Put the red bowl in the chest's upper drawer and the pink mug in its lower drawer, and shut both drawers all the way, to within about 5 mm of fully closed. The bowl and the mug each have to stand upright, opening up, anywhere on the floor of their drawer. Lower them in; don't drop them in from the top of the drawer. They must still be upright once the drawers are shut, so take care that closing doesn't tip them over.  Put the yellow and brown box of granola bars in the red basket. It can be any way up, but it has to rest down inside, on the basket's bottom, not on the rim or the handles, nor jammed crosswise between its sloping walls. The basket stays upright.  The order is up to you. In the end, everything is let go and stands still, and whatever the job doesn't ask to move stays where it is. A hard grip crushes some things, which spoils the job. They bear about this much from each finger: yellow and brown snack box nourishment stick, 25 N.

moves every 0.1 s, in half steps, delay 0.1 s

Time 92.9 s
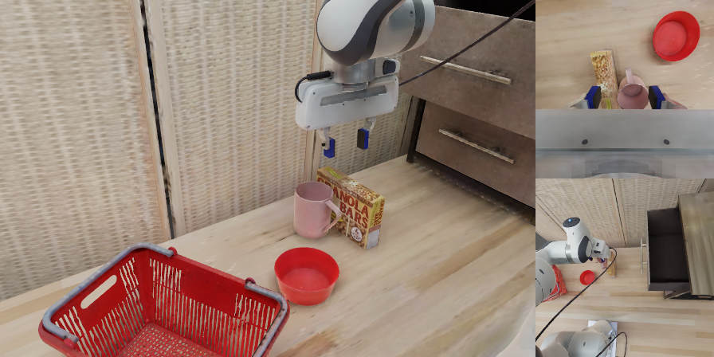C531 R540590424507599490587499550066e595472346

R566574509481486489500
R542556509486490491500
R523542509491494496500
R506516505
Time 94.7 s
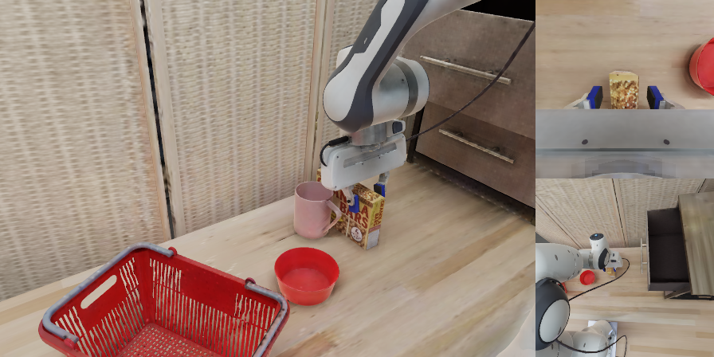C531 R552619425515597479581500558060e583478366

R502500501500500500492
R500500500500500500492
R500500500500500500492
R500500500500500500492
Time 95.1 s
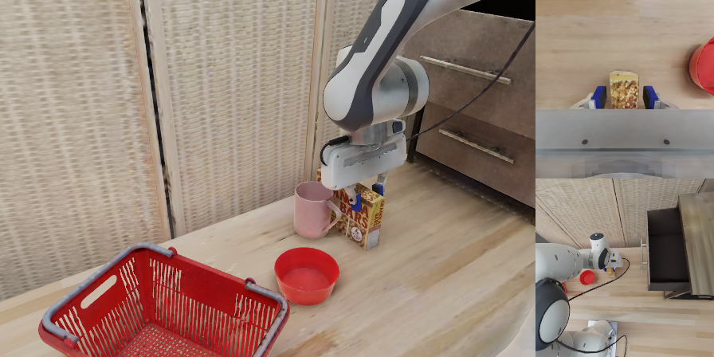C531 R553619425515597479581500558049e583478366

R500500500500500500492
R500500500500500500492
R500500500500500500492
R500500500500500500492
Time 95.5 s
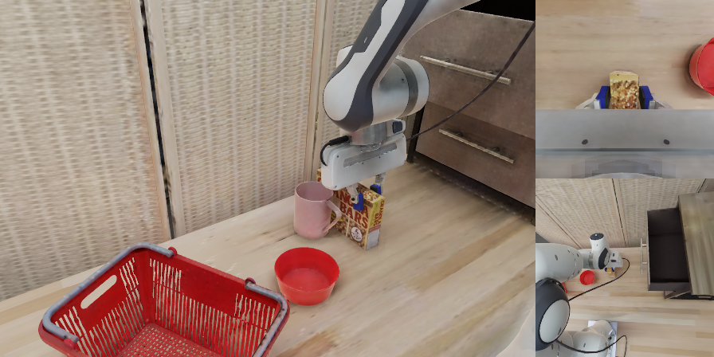C531 R553619425515597479581500558038e583478366

R500500500500500500492
R500500500500500500492
R500500500500500500492
R500500500500500500492
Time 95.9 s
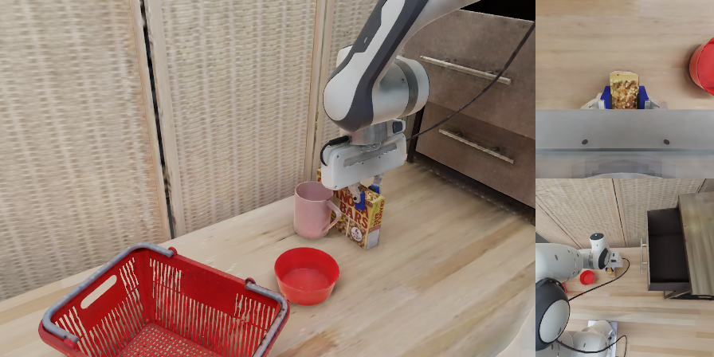C531 R553619425515597479582500558027e583478366

R500500500500500500492
R500500500500500500492
R500500500500500500495
R500500500500500500495
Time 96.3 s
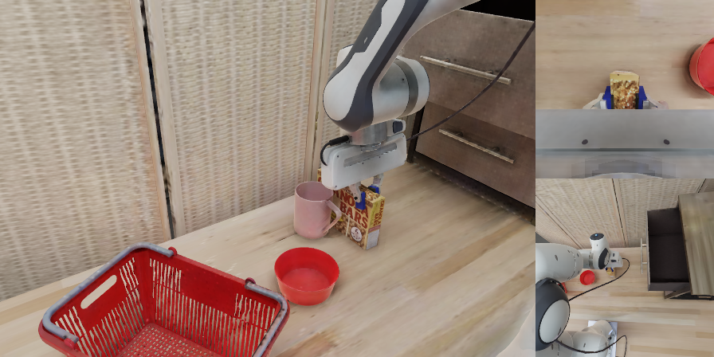C531 R553619425515597479582500558026e583478366

R507486503500500500506
R514470509
R524452516
R527448517
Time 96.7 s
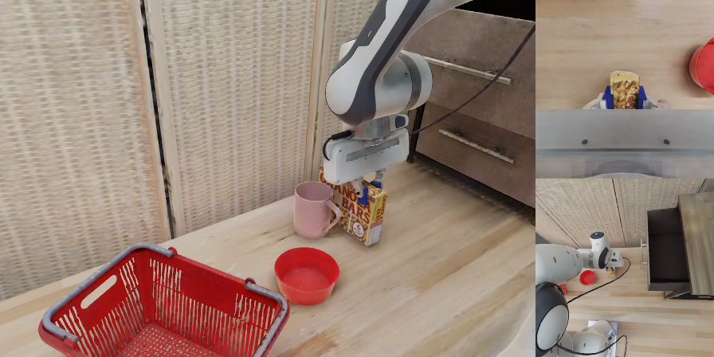C531 R554615427514597479582501558026e585477364

R524454516
R520458514
R510478507
R505492503
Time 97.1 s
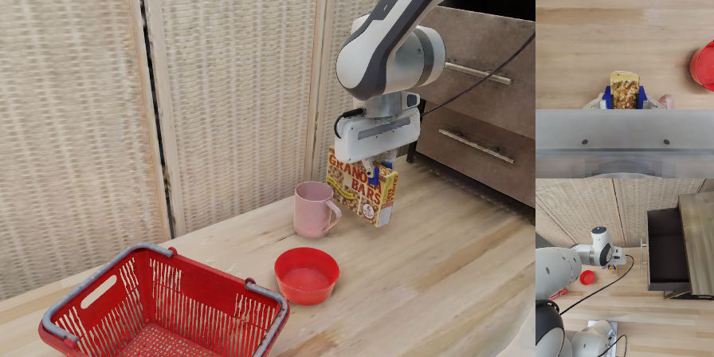C531 R558606430514597479582501558026e589475360

hold
hold
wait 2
R506468487501496498500
R514436476501492498500
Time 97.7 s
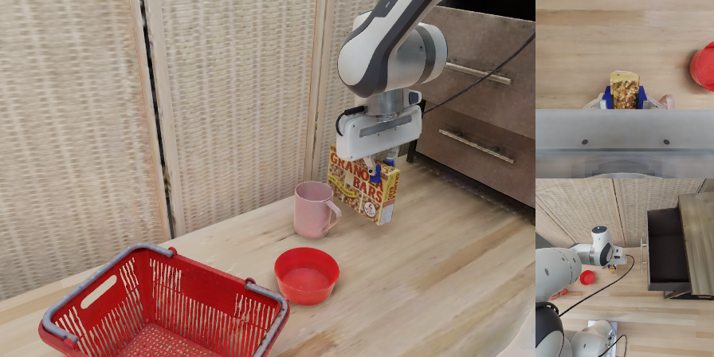C531 R559605429515597479581500558026e591474357

R508398446500488500500
R499392428499486502500
R471412411500484500500
R454428407501484498500
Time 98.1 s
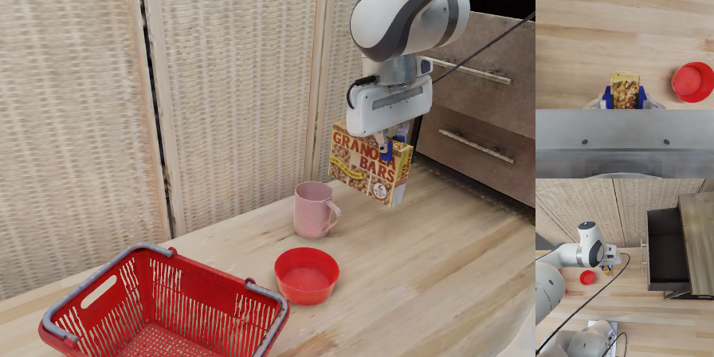C531 R559586419516597481575500566026e601471341

R429456402499486497500
R417470400498488499500
R411484404499488502500
R411488404499488502500
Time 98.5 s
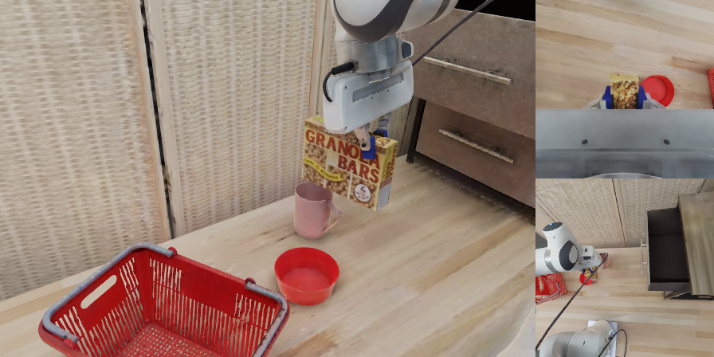C531 R541577397519597483567500575026e607472329

R411488404500488500500
R406490404498490499500
R405490406498490499500
R406490409498488499500
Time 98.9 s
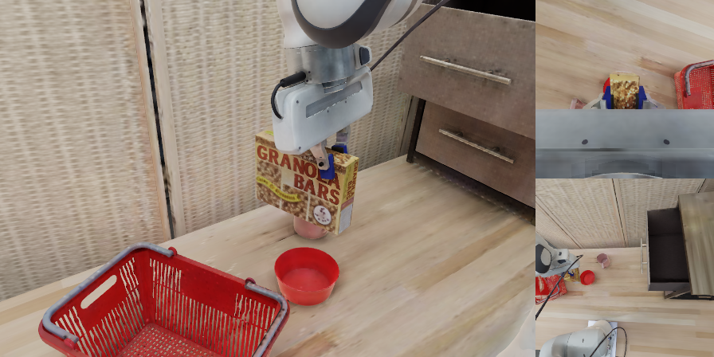C531 R522575377520597485560500580026e605472328

R406488409500488500500
R405488406498488499500
R409502408499488497500
R409514408499490497500
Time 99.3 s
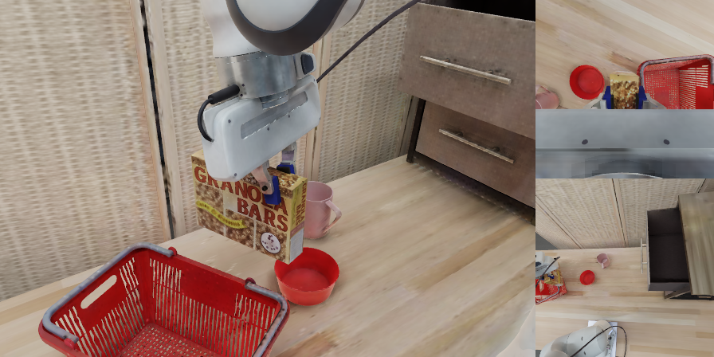C531 R505573360522597487552500585026e598471331

R417542414500490500500
R427564421500490500500
R445592438500492500500
R456604448500494500500
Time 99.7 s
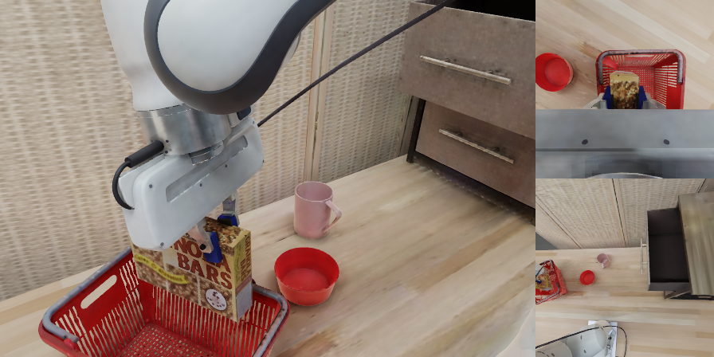C531 R490584342523597488545500589026e583473338

R475604473
R486598487
R495584497
R498580499
